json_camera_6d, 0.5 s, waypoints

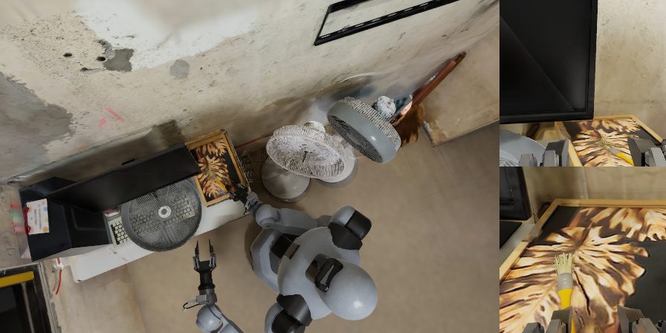R -107 80 1449, -61 -49 63, 75 -60 26, 39. L -199 327 1254, -12 -93 35, 99 -15 -5, 51. Camera 1554, 2 -20 -98
{"right": {"position": [-0.107, 0.080, 1.449], "rotation": [-0.248, -0.631, -0.735, 0.753, -0.602, 0.263], "gripper": 0.039}, "left": {"position": [-0.199, 0.327, 1.254], "rotation": [-0.098, -0.344, -0.934, 0.988, -0.147, -0.050], "gripper": 0.051}}

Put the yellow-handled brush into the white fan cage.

{"right": {"position": [-0.128, 0.103, 1.455], "rotation": [-0.310, -0.581, -0.753, 0.785, -0.603, 0.142], "gripper": 0.038}, "left": {"position": [-0.178, 0.303, 1.264], "rotation": [-0.090, -0.328, -0.940, 0.996, -0.032, -0.084], "gripper": 0.050}}
